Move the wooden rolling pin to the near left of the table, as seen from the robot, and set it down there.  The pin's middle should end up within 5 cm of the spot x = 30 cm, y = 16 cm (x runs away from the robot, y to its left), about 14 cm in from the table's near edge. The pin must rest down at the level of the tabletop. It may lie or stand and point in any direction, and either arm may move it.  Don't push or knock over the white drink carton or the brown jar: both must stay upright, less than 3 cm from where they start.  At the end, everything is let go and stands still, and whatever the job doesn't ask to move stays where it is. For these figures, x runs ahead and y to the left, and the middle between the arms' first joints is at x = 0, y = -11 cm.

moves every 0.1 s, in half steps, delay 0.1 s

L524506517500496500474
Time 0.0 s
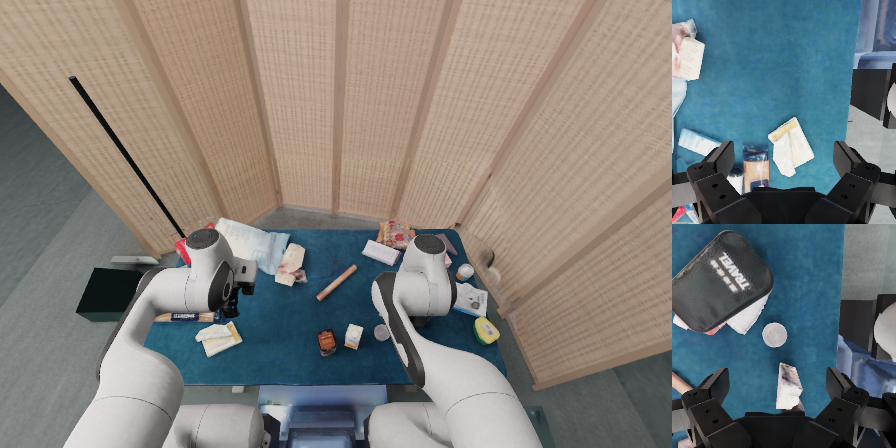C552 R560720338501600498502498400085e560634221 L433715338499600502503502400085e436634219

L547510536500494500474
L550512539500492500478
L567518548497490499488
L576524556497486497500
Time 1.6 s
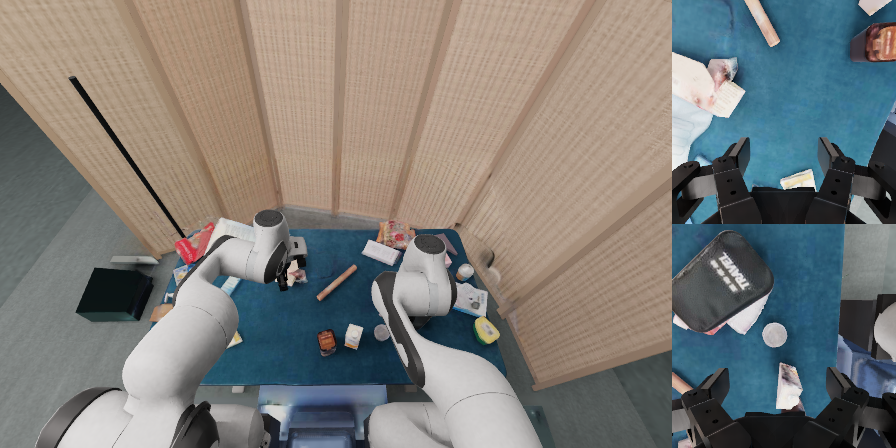C552 R560720338501600498502498400085e560634221 L465724363498600502527503404059e440626250

L582538562497474497500
L569532552497480497500
L568536556497480499500
L567540559498478501500
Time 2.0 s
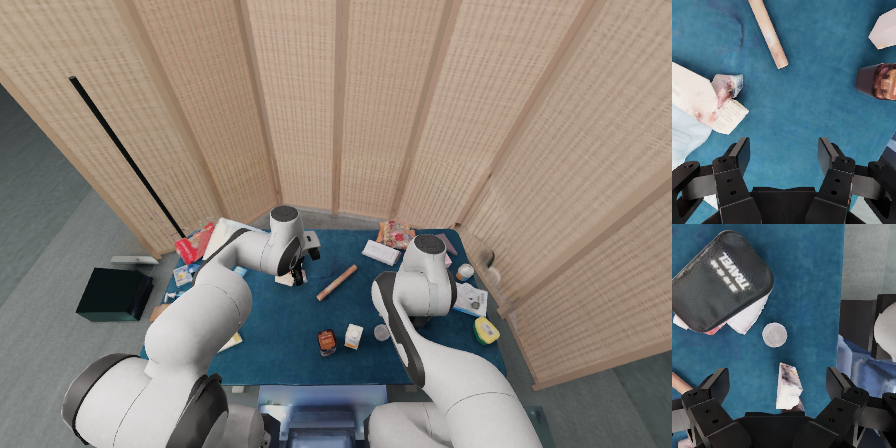C552 R560720338501600498502498400085e560634221 L475728369500600501537501407059e441626261

L573542565498476501500
L563538554498480501500
L565542555498480501500
L567546559498480501500
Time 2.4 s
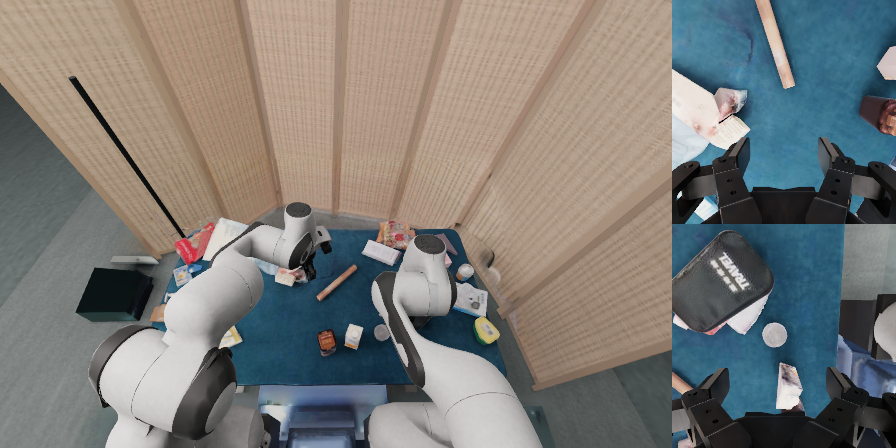C552 R560720338501600498502498400085e560634221 L484732376500600501546501411059e442627271

L572550563499478503500
L563544554498482501500
L565550555498482501500
L566554557500480500500
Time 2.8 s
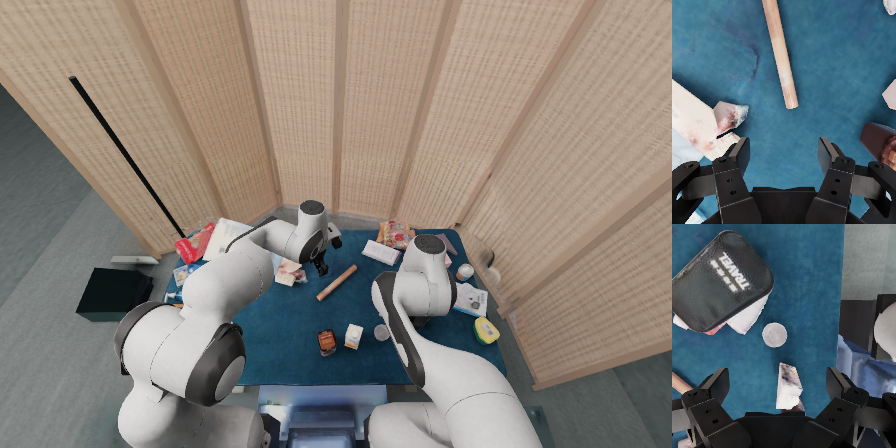C552 R560720338501600498502498400085e560634221 L492737382500600500554500416059e444630282

L572558561501480502500
L560550550500484500500
L560556552500484500500
L559562555500484500500
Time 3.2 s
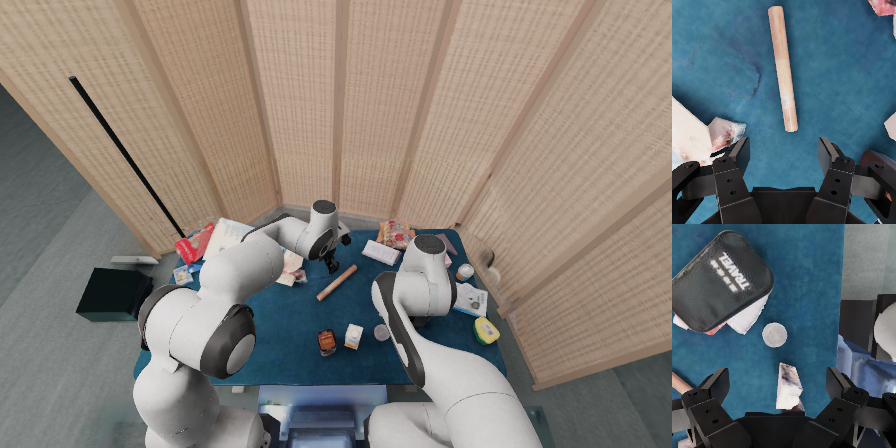C552 R560720338501600498502498400085e560634221 L501743388501600500561500420059e446635292

L563570560501482502500
L552560551501486502500
L551568549501488502500
L551574549501488502500
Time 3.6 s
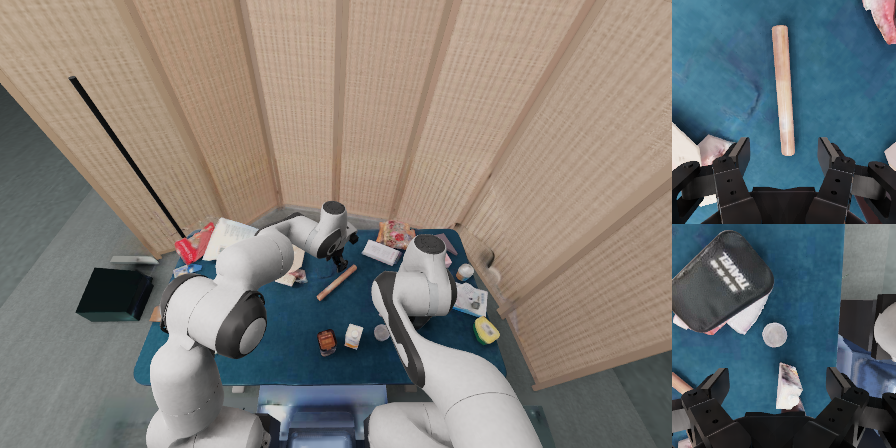C552 R560720338501600498502498400085e560634221 L508751393501600500566499424059e449641301

L549576550501488502500
L544570545501490502500
L537566539501492502500
L529558533503494503500
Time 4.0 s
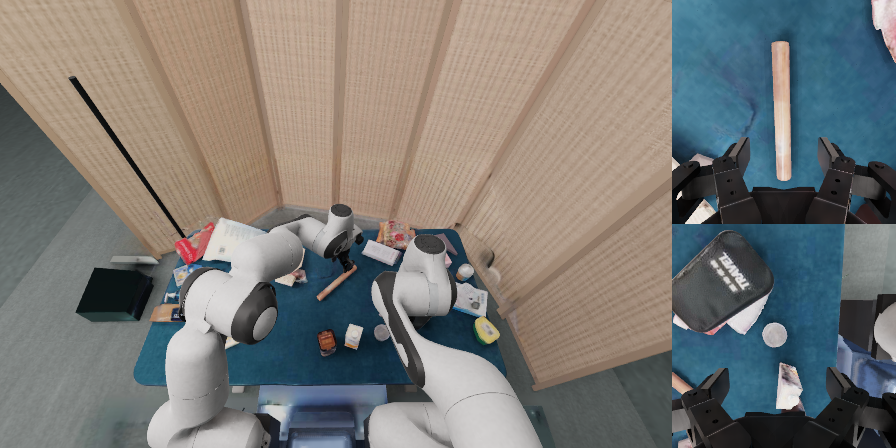C552 R560720338501600498502498400085e560634221 L514760398501600499569498427059e452647308

L524550528
L519544526
L515538522
L513534521
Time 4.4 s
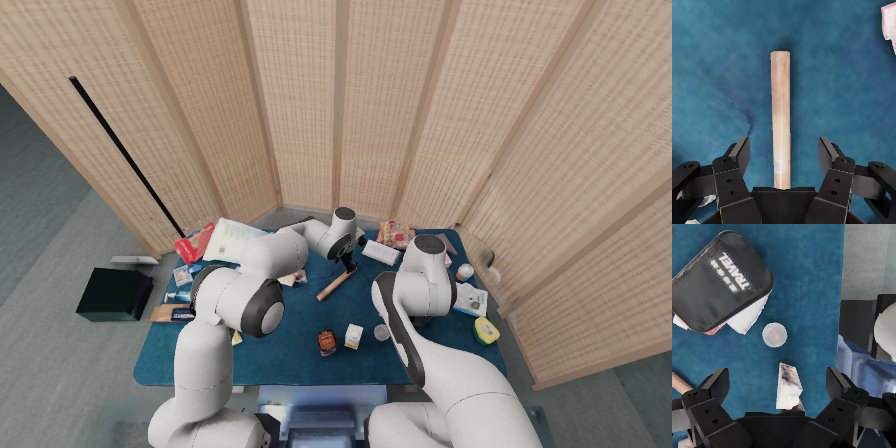C552 R560720338501600498502498400085e560634221 L516765400501600499569499428059e454651312

L512530519
L512530519
L514530517
L511528515
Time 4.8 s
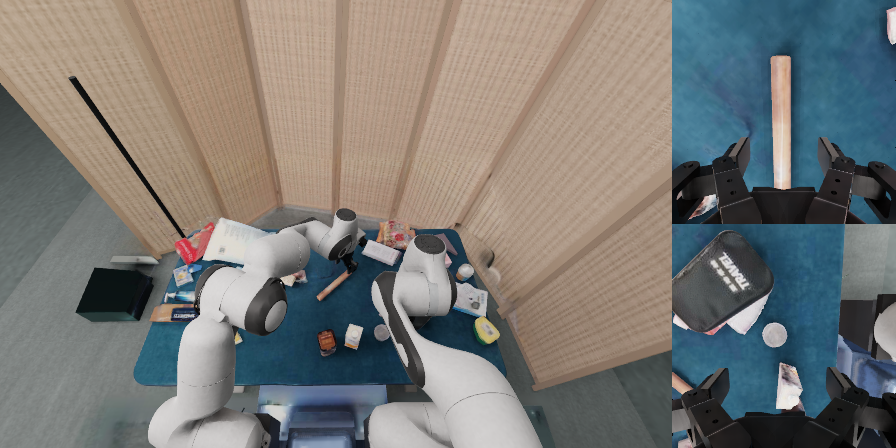C552 R560720338501600498502498400085e560634221 L517768401501600499569499428059e455653313

L509524514
L506518513
L506514513
L506512511
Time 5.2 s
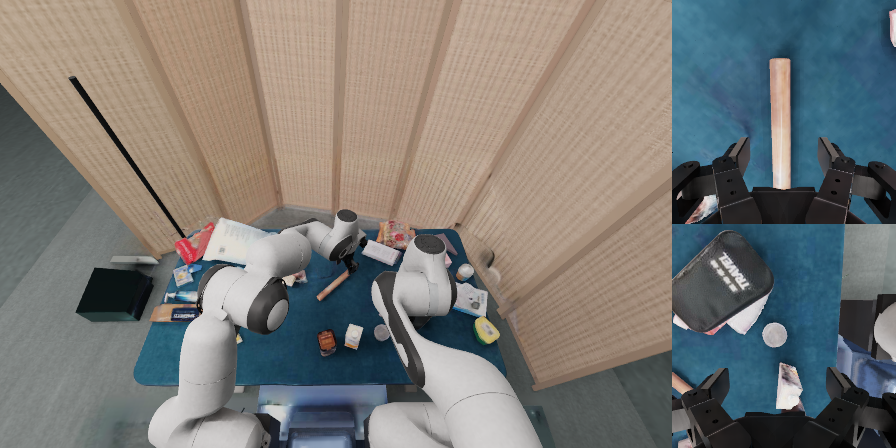C552 R560720338501600498502498400085e560634221 L517769402501600499569499428059e456654314

L505512509
L504510505
L501506504
hold
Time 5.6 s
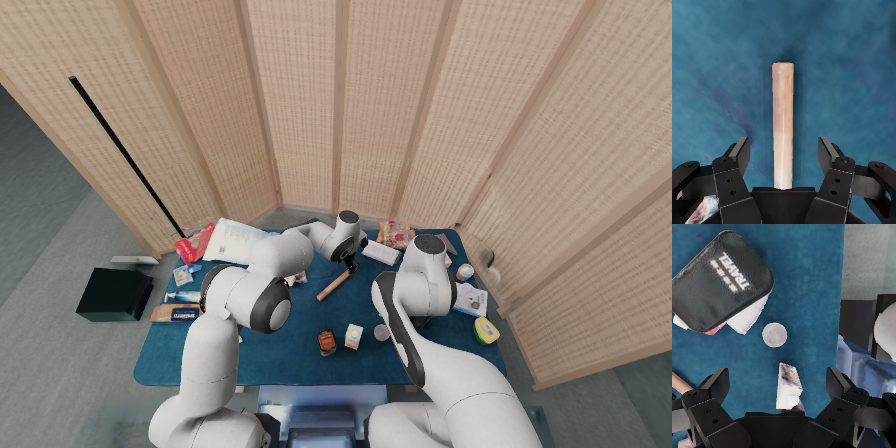C552 R560720338501600498502498400085e560634221 L518771403499600501570501429059e456655315

hold
hold
hold
hold
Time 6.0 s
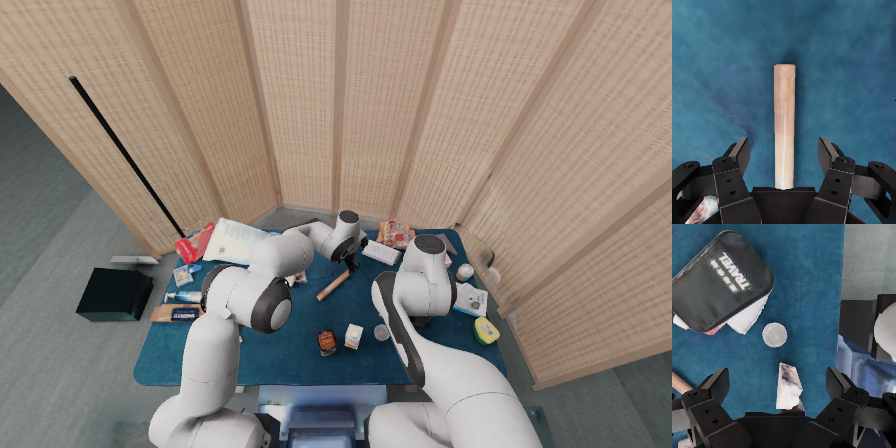C552 R560720338501600498502498400085e560634221 L518771403499600501570501429059e457656315

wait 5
L496522493
L493546490
L490568488
L490578488
L491574490
L496558493
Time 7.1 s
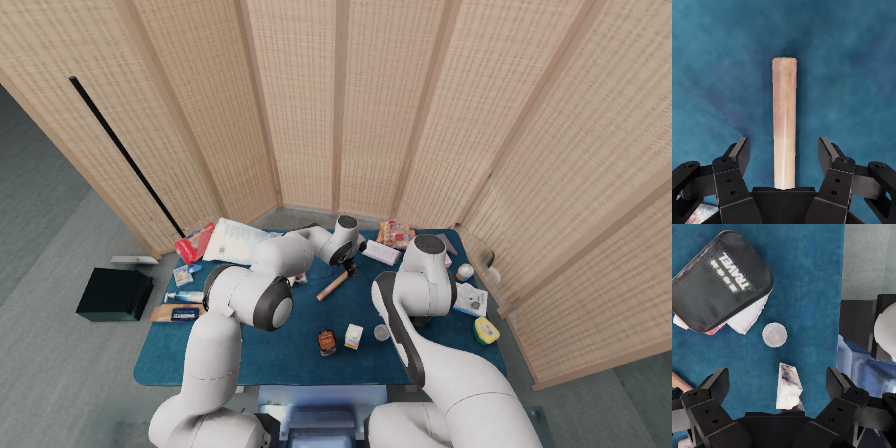C552 R560720338501600498502498400085e560634221 L517780402499600500570500428059e457658317

L499546496
L499534498
L499528498
L500526500
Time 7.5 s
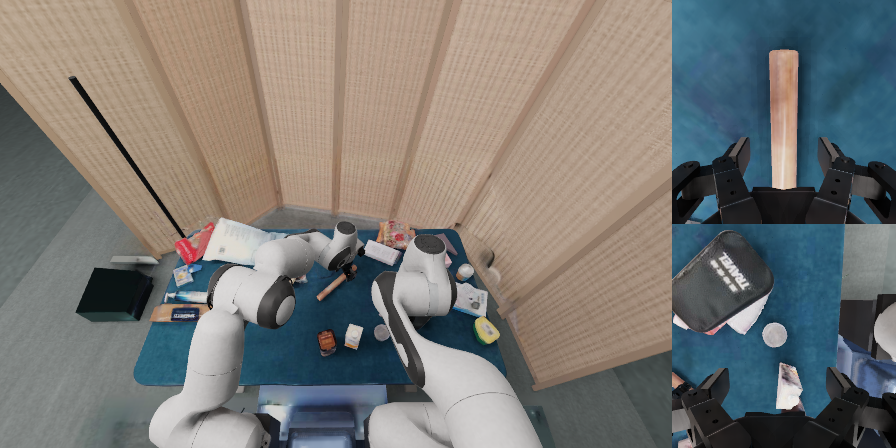C552 R560720338501600498502498400085e560634221 L516786401500600500570500428059e458661319

L500526500
L500526500
L500526500
L503522501
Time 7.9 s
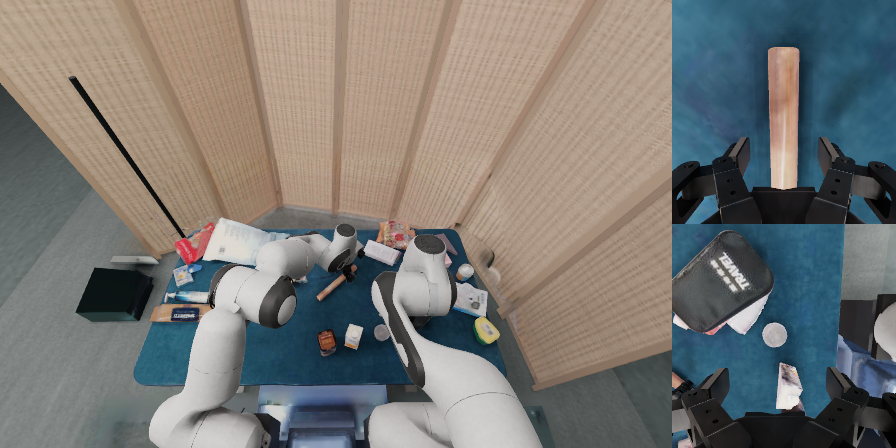C552 R560720338501600498502498400085e560634221 L516788401500600500570500428059e458662320

L503516501
L503510501
L501508504
L501506504
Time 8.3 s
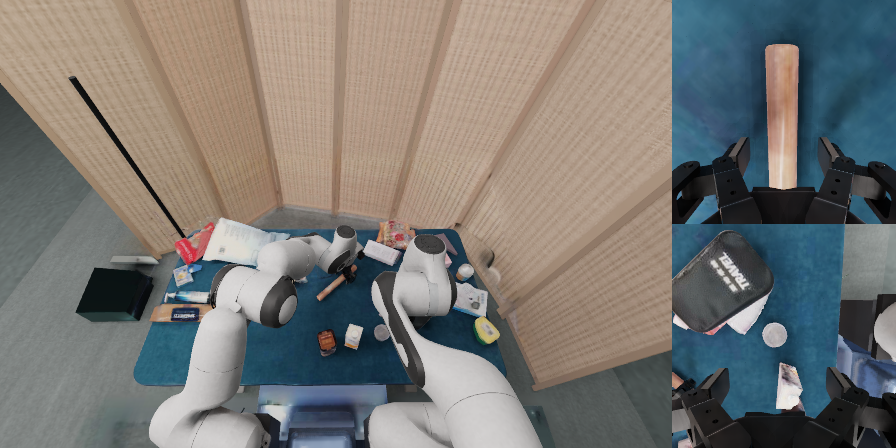C552 R560720338501600498502498400085e560634221 L516790401500600500570500428059e458663320

L501506504
L501506504
L501504502
hold
hold
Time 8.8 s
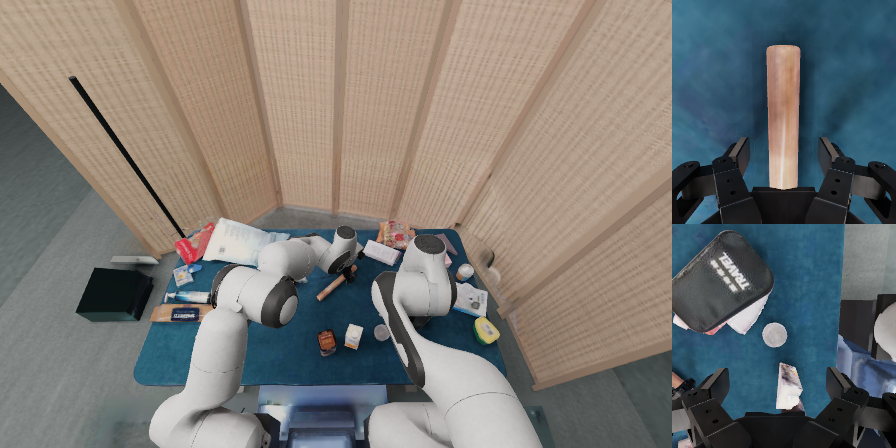C552 R560720338501600498502498400085e560634221 L516791401499600501570501429059e459663320

hold
hold
L501500502500500500460
L501500502500500500460
L500500500498500501460
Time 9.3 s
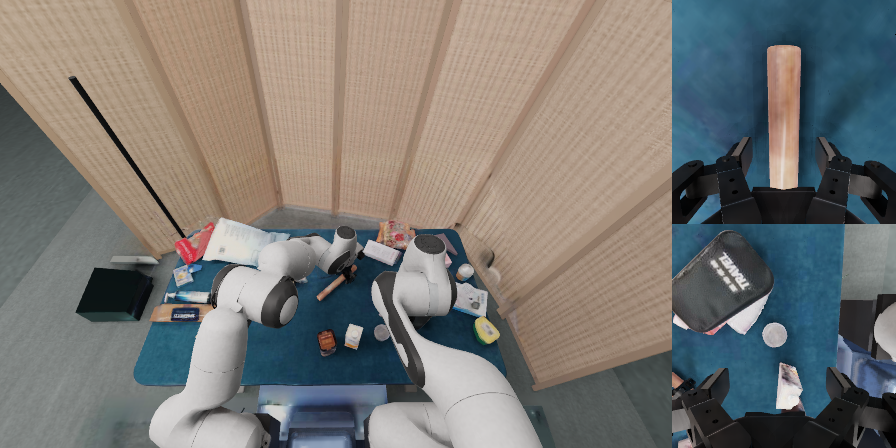C552 R560720338501600498502498400085e560634221 L516791401499600501570501429046e459664320

L500500500498500501460
L500500500498500501464
L499500498498500501473
L499500498498500501475
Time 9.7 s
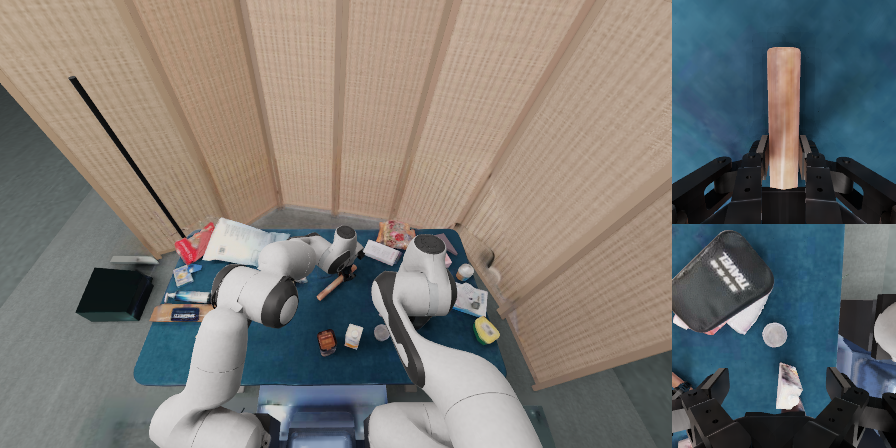C552 R560720338501600498502498400085e560634221 L517790402500600501570501429024e459664320

L499500498498500501475
L499500498498500501475
hold
hold
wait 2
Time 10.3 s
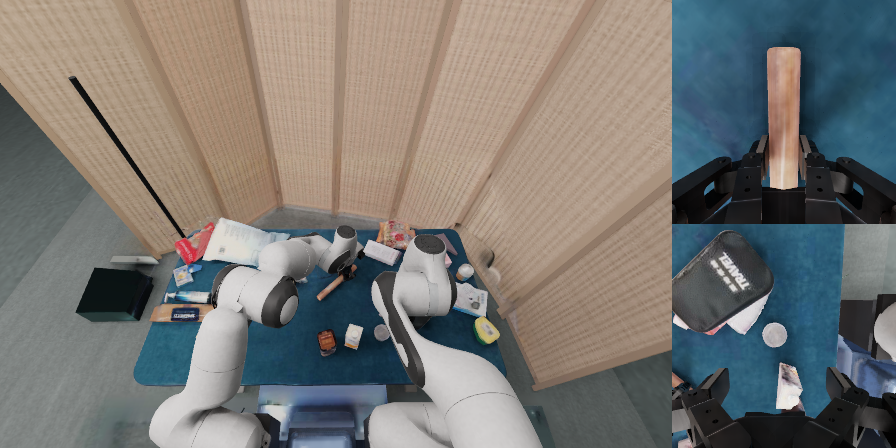C552 R560720338501600498502498400085e560634221 L517790402499600501570501429024e459664320

L499468496
L498436494
L475404474
L451378452
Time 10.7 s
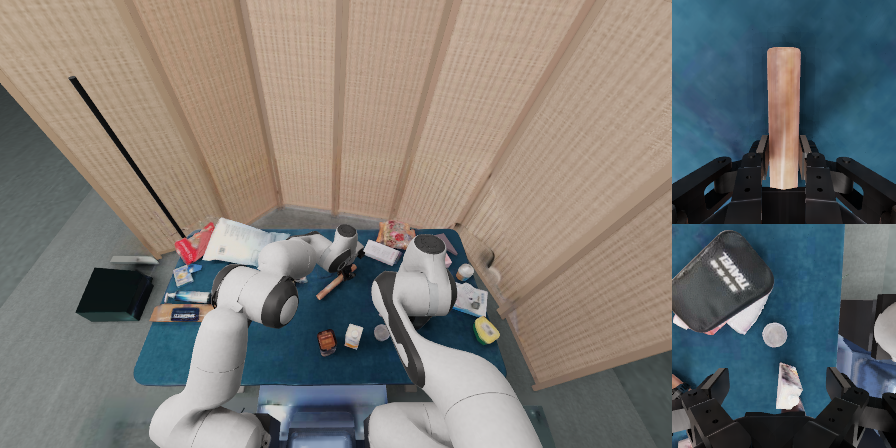C552 R560720338501600498502498400085e560634221 L516787402498600500570501429024e458661319

L453396450
L457424451
L470456457
L482480464
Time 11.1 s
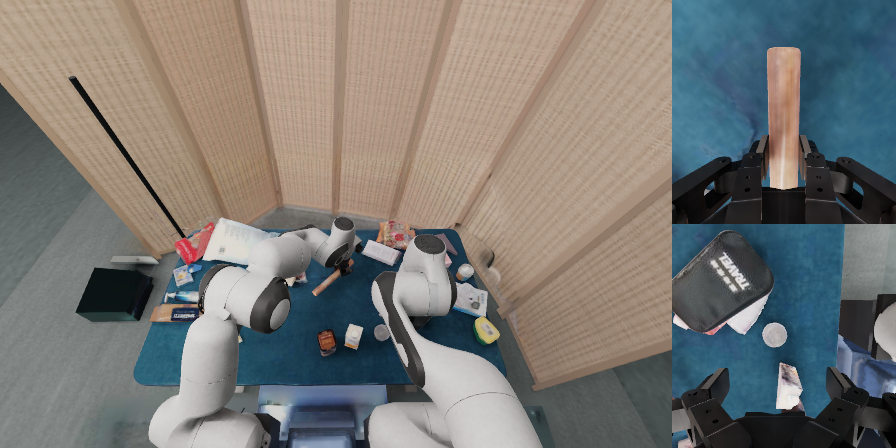C552 R560720338501600498502498400085e560634221 L511775400497600501571503430024e456654314

L490490469498502494490
L494490475498502494490
L494488481500502494490
L494488487
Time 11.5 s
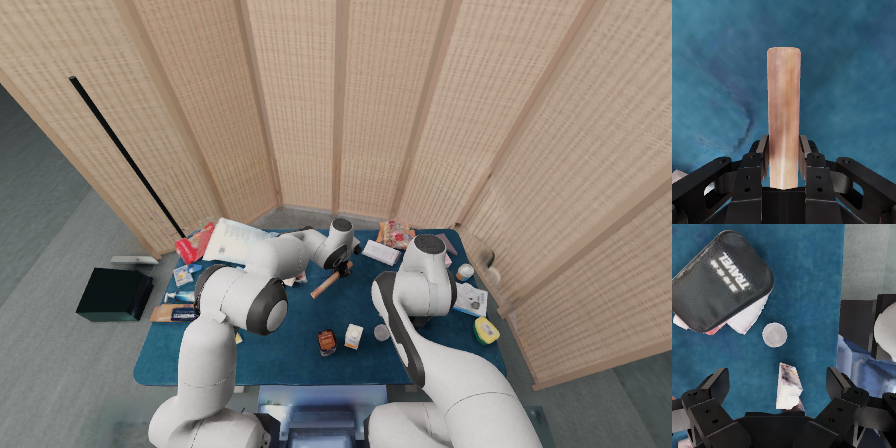C552 R560720338501600498502498400085e560634221 L511775397498600500571501429024e454652312

L496490493
L499496496
hold
L504504501
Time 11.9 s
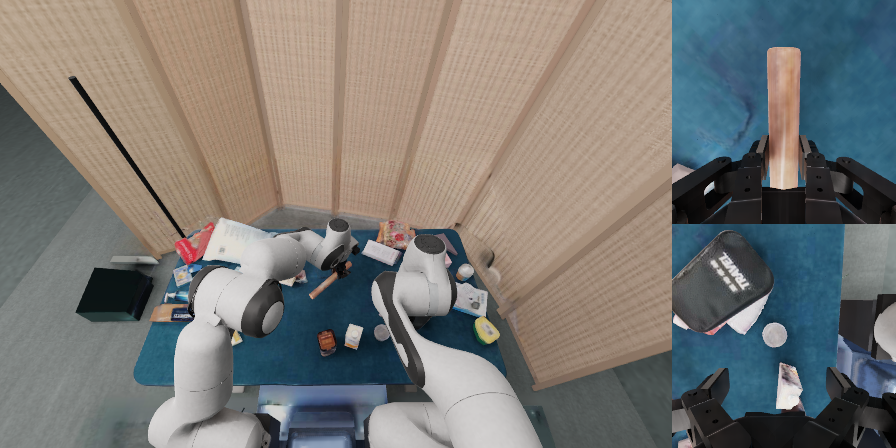C552 R560720338501600498502498400085e560634221 L510773395500600500570501429024e453650311

L505506503
L504506505
L502504506
L502504506
L504504505
L504504505
L502504506
L481486487
L459470471
L436464451
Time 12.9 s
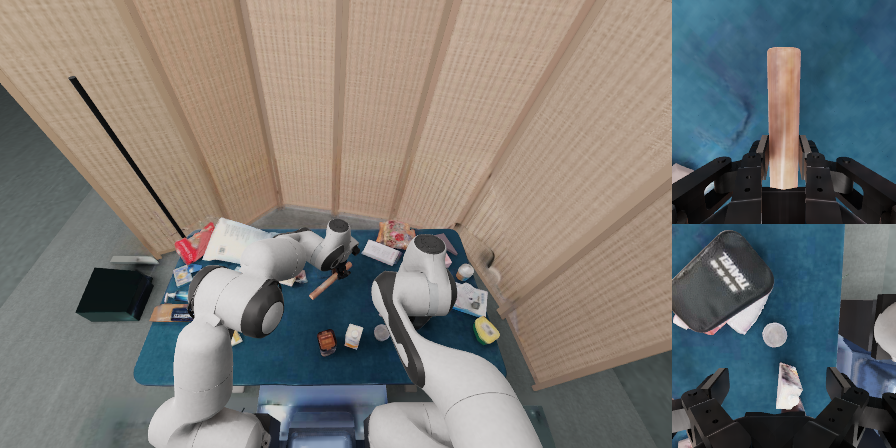C552 R560720338501600498502498400085e560634221 L509774395500600500571500429024e452648310

L418462433
L410462421
L427468429
L429472426501500502490
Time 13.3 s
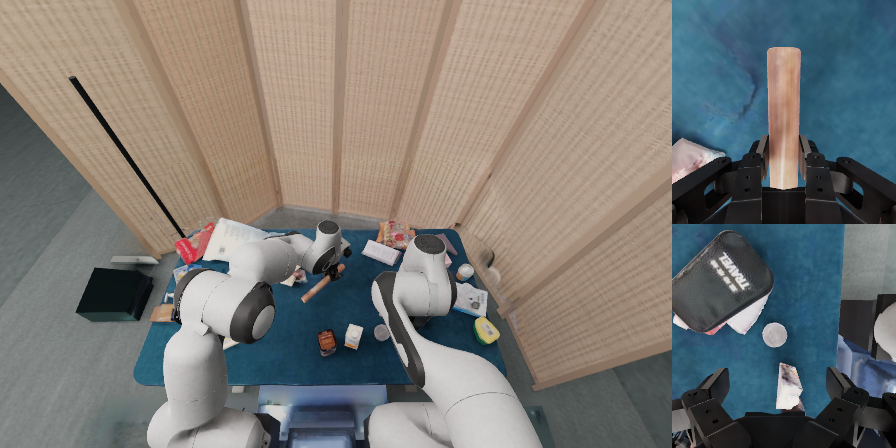C552 R560720338501600498502498400085e560634221 L499771389500600500571500430024e449643304

L427476422
L422480418503498501490
L434482431
L430482430
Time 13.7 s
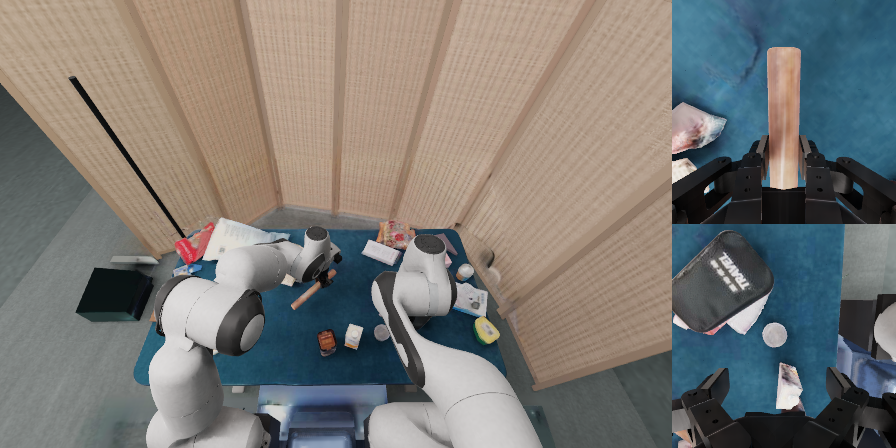C552 R560720338501600498502498400085e560634221 L490769381500600500572500431024e446637297

L427482427503498501490
L421484422
L433486433
L430486432
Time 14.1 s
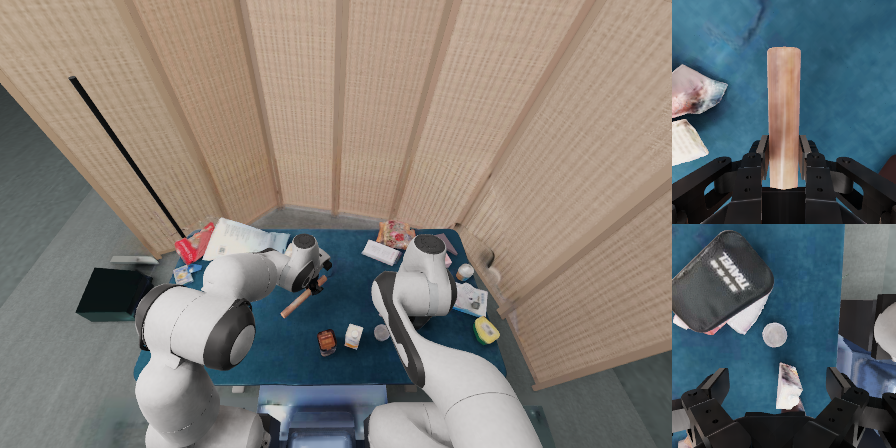C552 R560720338501600498502498400085e560634221 L481769373500600499573499432024e443633290

L428488430503498501490
L422490424
L433490435
L429492434503498503490
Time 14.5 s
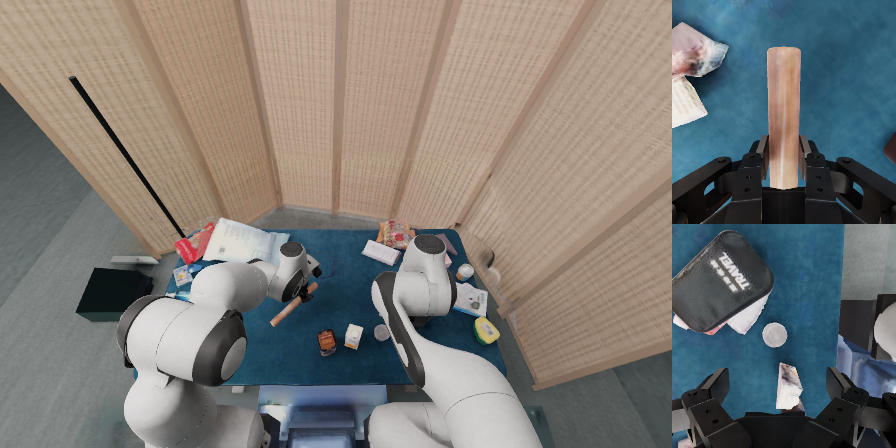C552 R560720338501600498502498400085e560634221 L472769365501600499574499433024e441630283

L427492433
L420496427503498501490
L435494439
L432498437
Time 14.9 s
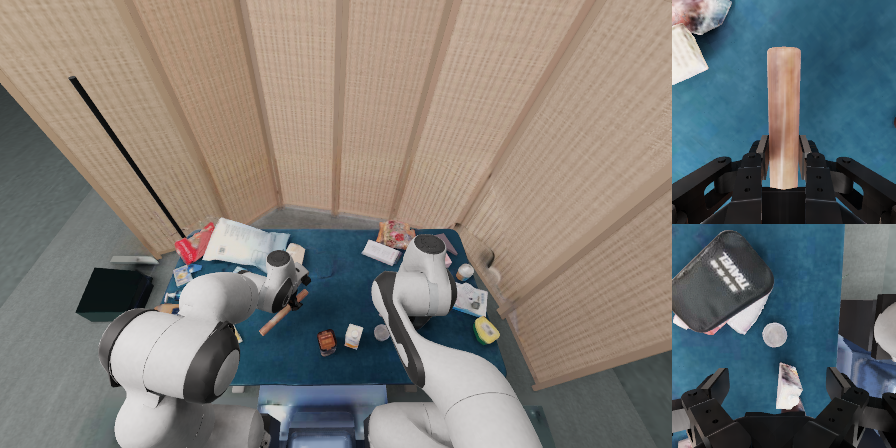C552 R560720338501600498502498400085e560634221 L462770357500600499575499434024e440628276

L432500436503498501490
L425506429
L437504440
L437510438
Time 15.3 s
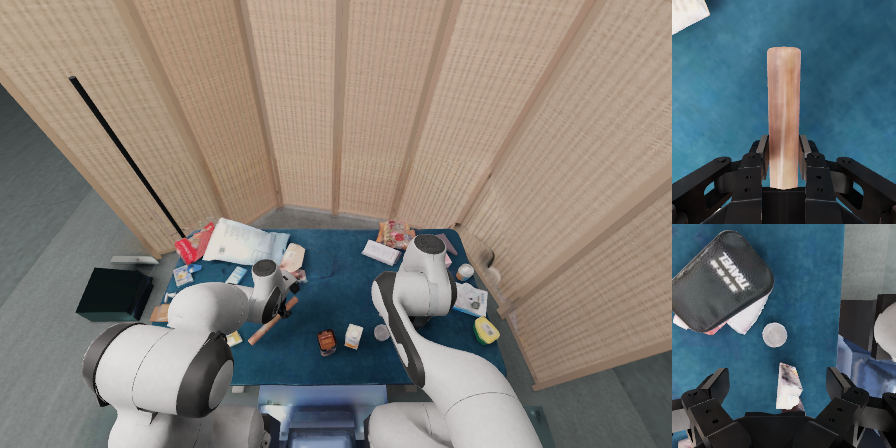C552 R560720338501600498502498400085e560634221 L453772349500600499576499435025e439627271

L435516439
L431524434
L443518445
L453530452
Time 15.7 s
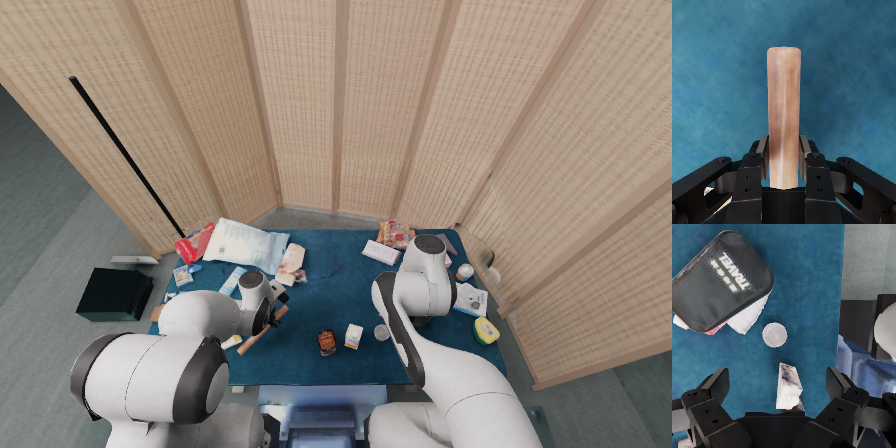C552 R560720338501600498502498400085e560634221 L444776342500600499576499435024e438626269

L463538461
L471544467
L474550470
L478544477
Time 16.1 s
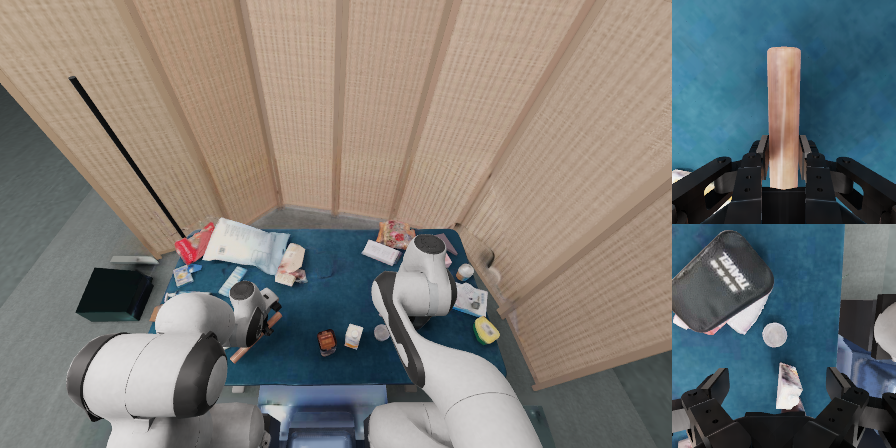C552 R560720338501600498502498400085e560634221 L440781337500600501577500436024e436627271

L484542484
L491536490
L494532494
L496530495
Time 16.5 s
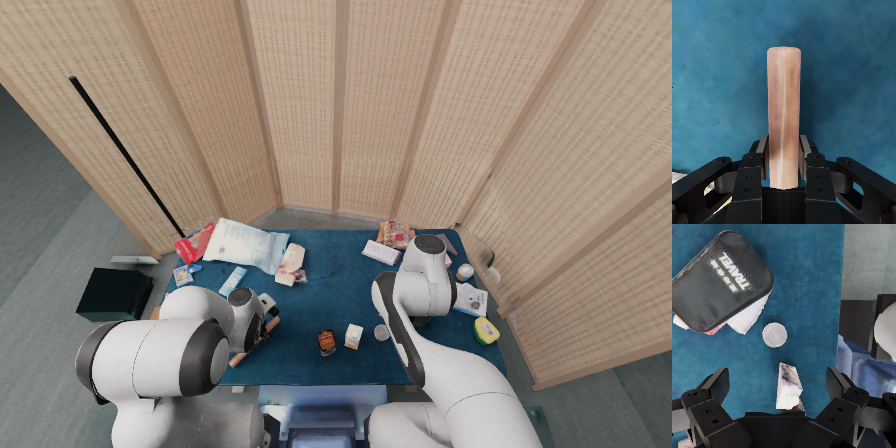C552 R560720338501600498502498400085e560634221 L438786336500600501576500435024e435628277

L497528497
L499528498
L500528500
L502522499
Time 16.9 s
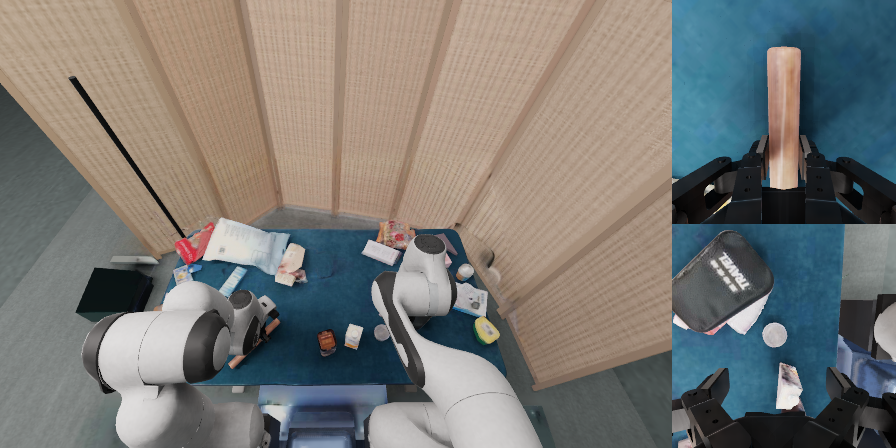C552 R560720338501600498502498400085e560634221 L437789335500600501575500434025e434629281

L503516501
L505510503
L508506504
L508506504
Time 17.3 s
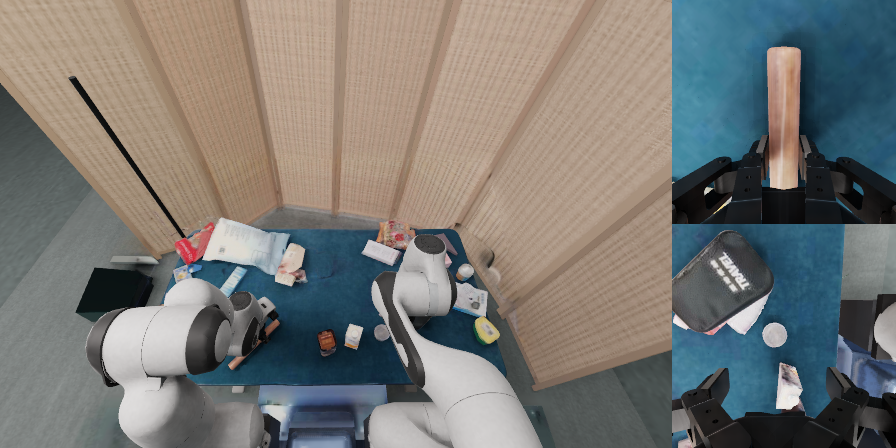C552 R560720338501600498502498400085e560634221 L437790335500600500575500434024e434630284

L507506502
L507506502
L504504501
L503502501
